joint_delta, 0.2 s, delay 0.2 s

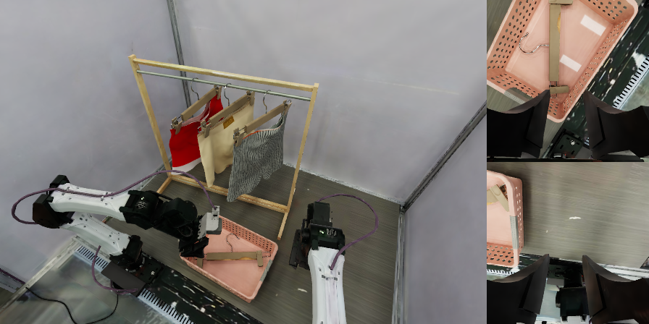R joints 15 67 66 -71 2 6, 199 -251 181, 29 5 -96, 16 -99 0, 50. L joints -67 61 53 -44 -4 -6, 115 59 174, 31 -56 -77, -87 -50 2, 50. Camera -139 -221 909, 63 33 -71, 46 -89 -1

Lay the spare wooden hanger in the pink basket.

L498497518484490498501
